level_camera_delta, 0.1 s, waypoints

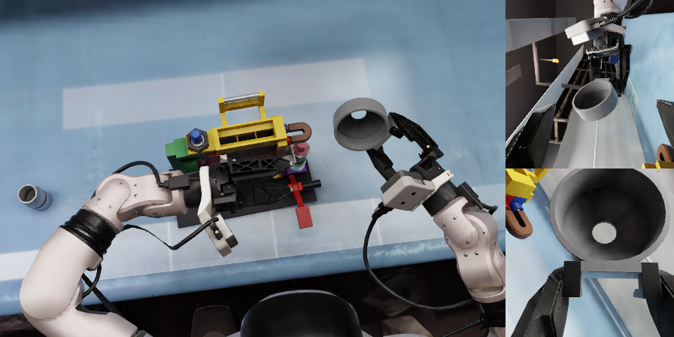R 184 656 242, -57 8 82, 50 -76 42, 51. L 40 644 171, 99 -6 14, 8 99 -13, 81. Camera 952, 0 96 28, 100 0 0

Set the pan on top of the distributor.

R499480490515488489459 L508484510513498503501
